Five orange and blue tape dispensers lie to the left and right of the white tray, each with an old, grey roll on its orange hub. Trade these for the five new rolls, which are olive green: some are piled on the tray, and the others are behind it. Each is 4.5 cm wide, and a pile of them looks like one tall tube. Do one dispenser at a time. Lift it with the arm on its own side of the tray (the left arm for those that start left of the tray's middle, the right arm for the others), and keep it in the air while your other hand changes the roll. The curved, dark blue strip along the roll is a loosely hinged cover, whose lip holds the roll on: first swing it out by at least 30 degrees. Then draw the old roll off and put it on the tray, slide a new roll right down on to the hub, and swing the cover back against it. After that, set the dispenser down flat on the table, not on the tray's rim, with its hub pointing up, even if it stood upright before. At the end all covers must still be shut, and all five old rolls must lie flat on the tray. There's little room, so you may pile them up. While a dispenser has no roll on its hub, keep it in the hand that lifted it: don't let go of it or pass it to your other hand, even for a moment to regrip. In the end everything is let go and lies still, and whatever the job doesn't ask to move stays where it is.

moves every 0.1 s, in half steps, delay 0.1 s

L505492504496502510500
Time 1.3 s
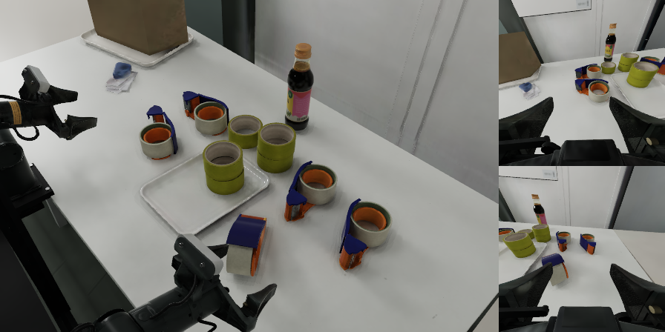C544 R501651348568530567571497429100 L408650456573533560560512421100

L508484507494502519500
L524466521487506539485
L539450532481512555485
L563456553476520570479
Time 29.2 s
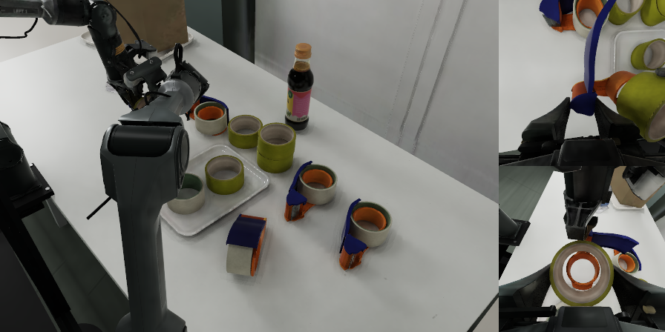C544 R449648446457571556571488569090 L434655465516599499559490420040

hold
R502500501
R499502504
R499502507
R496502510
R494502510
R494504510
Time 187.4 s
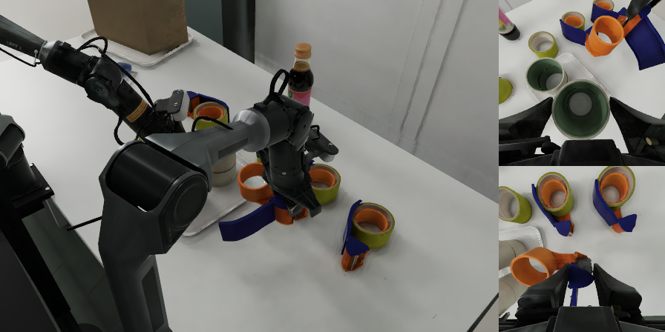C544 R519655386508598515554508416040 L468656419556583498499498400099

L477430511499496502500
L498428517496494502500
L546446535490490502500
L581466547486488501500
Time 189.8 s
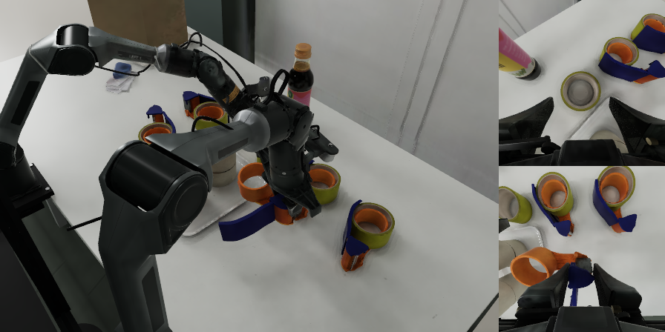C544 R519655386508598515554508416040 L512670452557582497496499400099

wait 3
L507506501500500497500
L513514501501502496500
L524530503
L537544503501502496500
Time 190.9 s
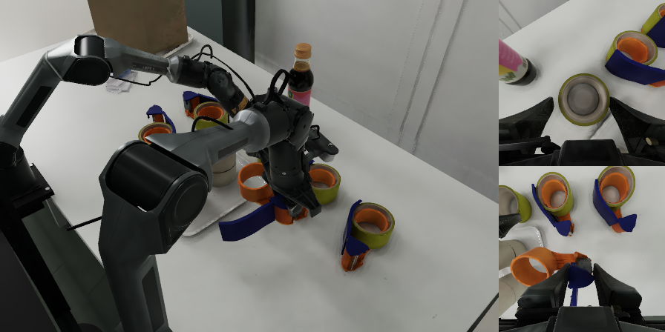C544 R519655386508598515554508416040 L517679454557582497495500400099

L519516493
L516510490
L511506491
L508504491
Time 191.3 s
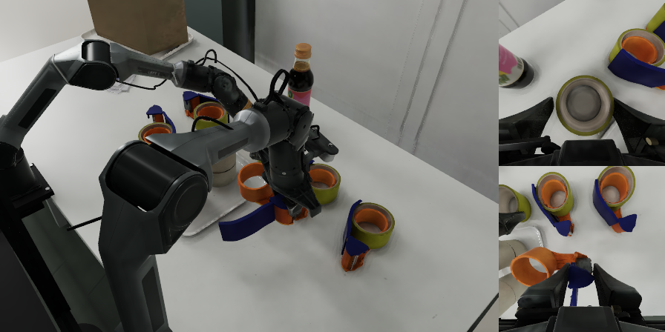C544 R519655386508598515554508416040 L519681455557582497495500400099

L508502491
L508502491500500497460
L506504490500500497460
L505504491500500497460
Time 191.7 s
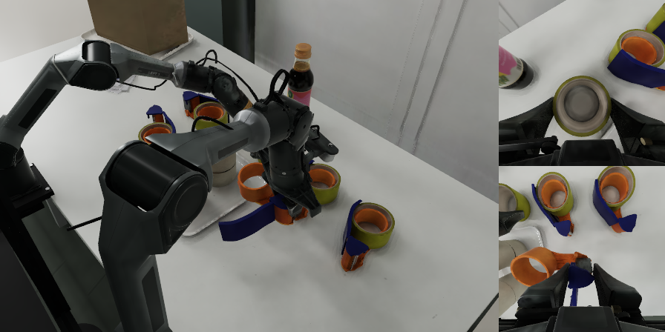C544 R519655386508598515554508416040 L519681454558581498495501400090

L502504494498500499460
L500504497498500499460
L498490499
L497474497
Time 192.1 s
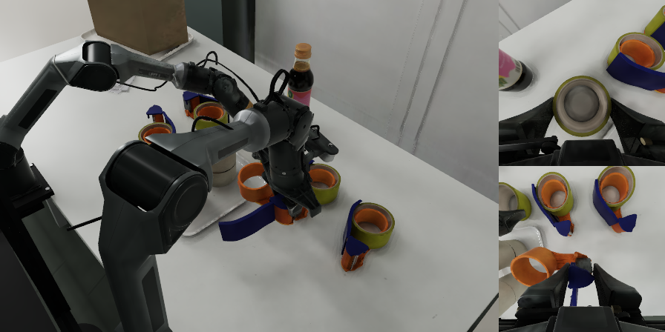C544 R519655386508598515554508416040 L520680454559581497495500400090

L496462499
L496448499
L500452500
L503456503
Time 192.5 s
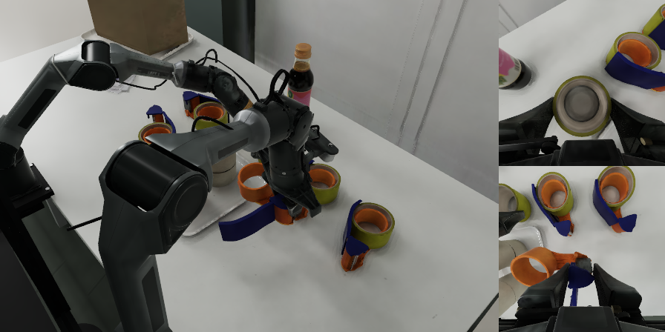C544 R519655386508598515554508416040 L520679453558582496495499400090

L503466503
L502472504
L502474504
L502474504
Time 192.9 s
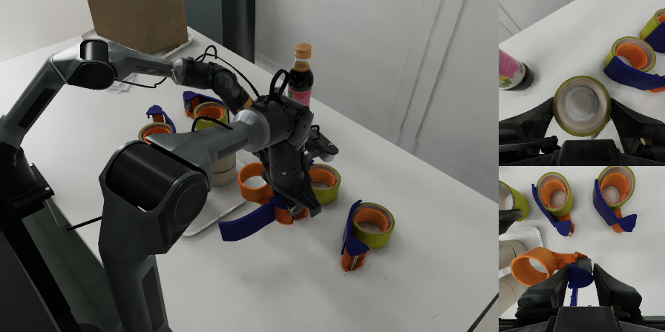C544 R519655386508598515554508416040 L520677453558582497495499400090

L503476503
L503484503
L500492503
hold
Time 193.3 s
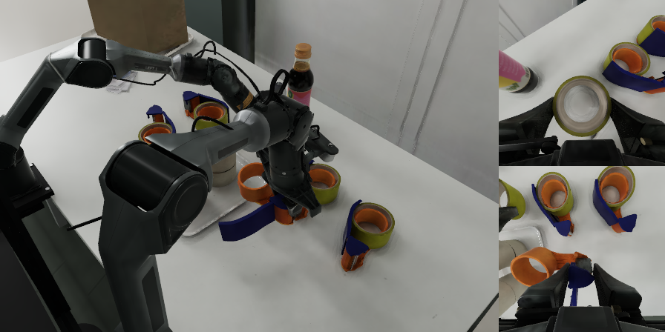C544 R519655386508598515554508416040 L520674453559581497495500400090

hold
hold
L495484493503508500490
L491466489504514498490
L476428473505532494490
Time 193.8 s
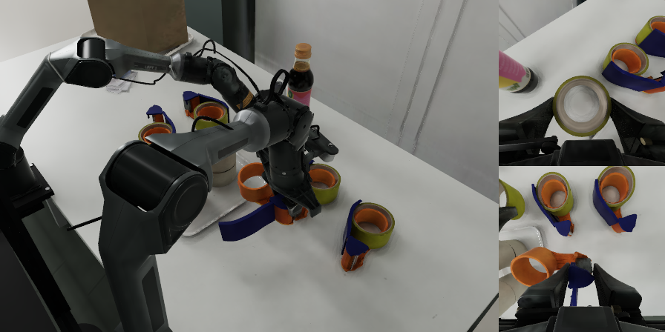C544 R519655386508598515554508416040 L520673453559581497493501400090

L463398460506546490490
L442386441503556487490
L428386431501558487490
L415406415498564487490
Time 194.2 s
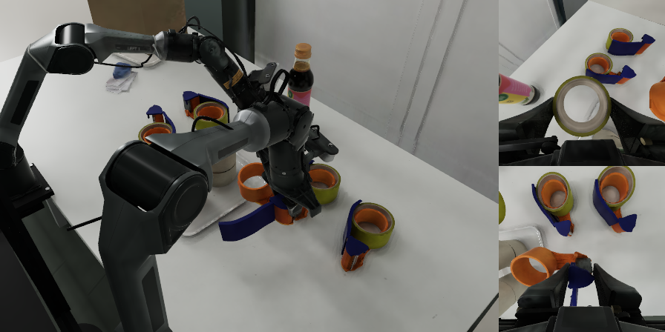C544 R519655386508598515554508416040 L515655446562577484469505405090

L409422401496568486490
L409458388498570485490
L414486379502572483490
L446516383505558486490
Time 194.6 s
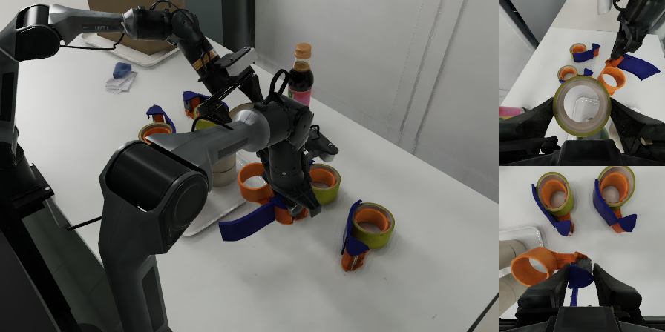C544 R519655386508598515554508416040 L502641432559572464441508420090

L476532385506548490490
L510530397502528494490
L534524413500512497490
L541522438
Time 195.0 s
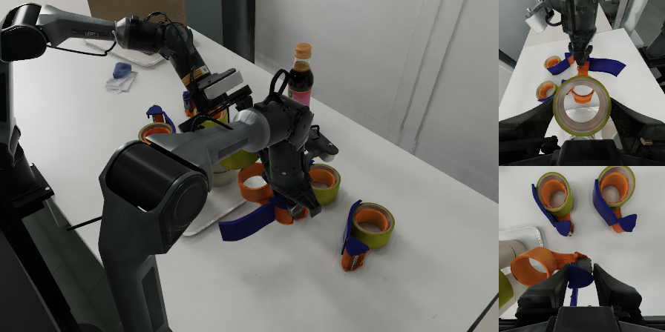C544 R519655386508598515554508416040 L497642412552569450421517442090

L537518458
L523516480
L512514492
L508514499
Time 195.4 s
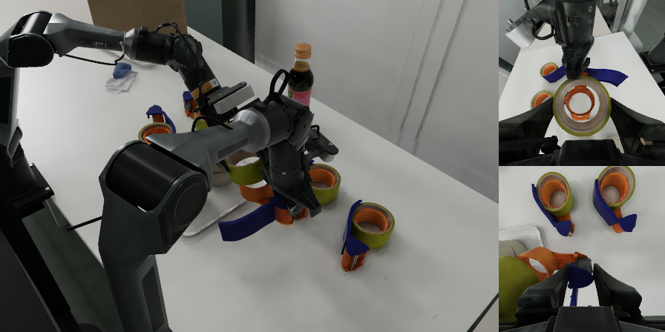C544 R519655386508598515554508416040 L501643405552569449420517442090

L507514501
L506514502
L506514502
L504512501
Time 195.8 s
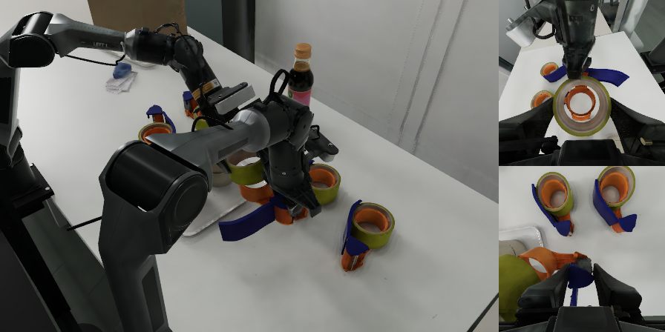C544 R519655386508598515554508416040 L502644405552569449420517442090

L503508500
hold
hold
hold
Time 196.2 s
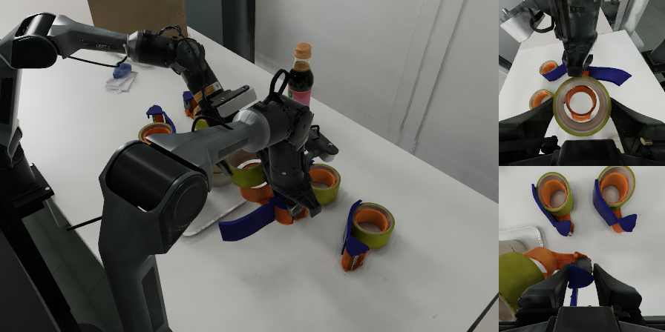C544 R519655386508598515554508416040 L502645405551569449421516442090

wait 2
L503500497
L505502494
L507502492
L509502489
L509504487
L508506488502502501490
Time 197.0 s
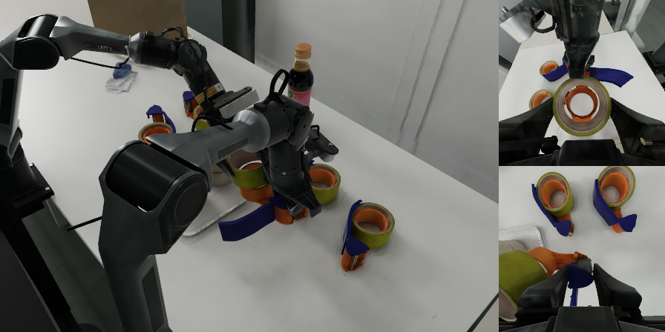C544 R519655386508598515554508416040 L503646405552569449421516441090

L506508490
L505512494506500502490
L504518495509500505490
L505526497516498509490
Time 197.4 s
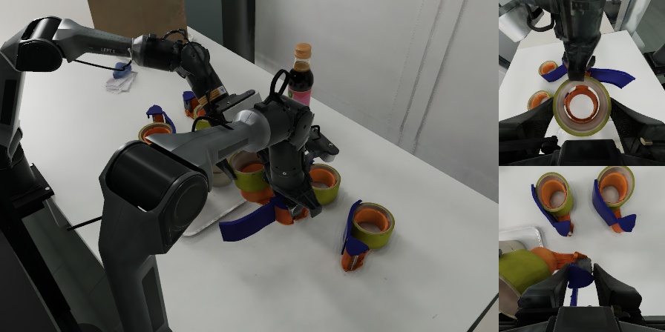C544 R519655386509598515554508416040 L504647404551570450421515441090

L506530500519498512490
L503526500518498510490
L503522500513498509490
L503520500513498509490
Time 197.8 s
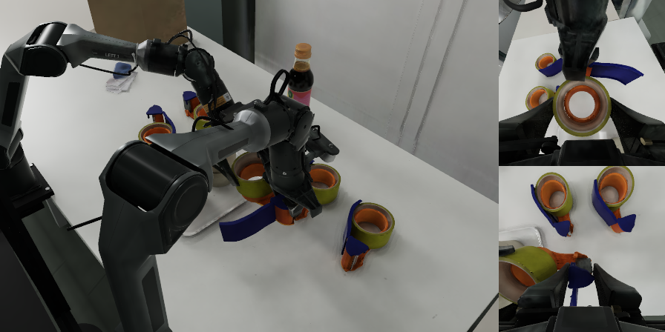C544 R520655386509598515554508416040 L505650404548576456421516441090

L502520501513500509490
L502520501512500508490
L500518500510500506490
L500516500507500504490
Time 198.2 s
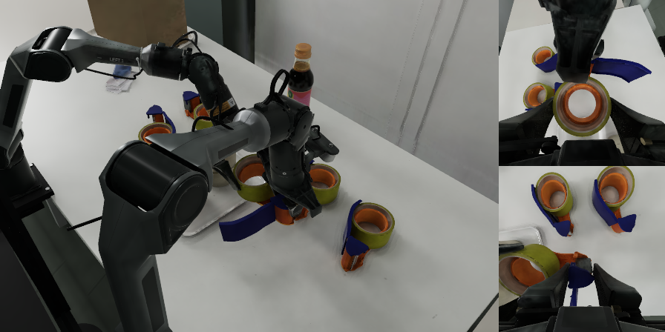C544 R519655386509598515554508416040 L506654404545581462421515441090

L500510500
L500504500
hold
hold
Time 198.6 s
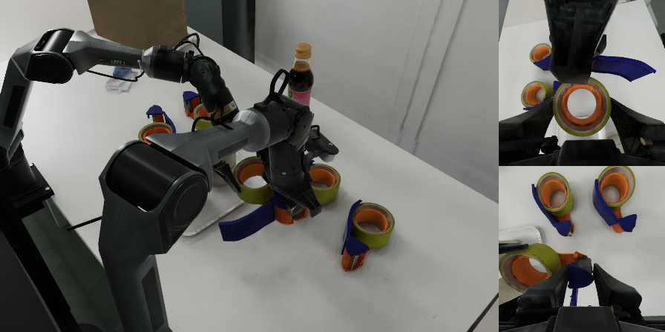C544 R519655386508598515554508416040 L506655404544582463421515441090

L500502500503502500514
L500502500503502500511
L499502502503502500510
L497504500
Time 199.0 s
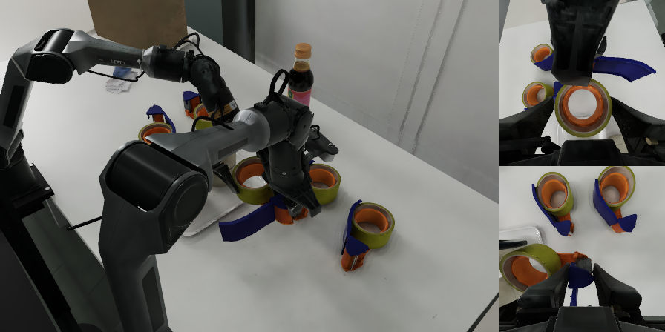C544 R519655386508598515554508417040 L506655404544582463421516441099

L497504500
L497504500
L493494505
L486484509
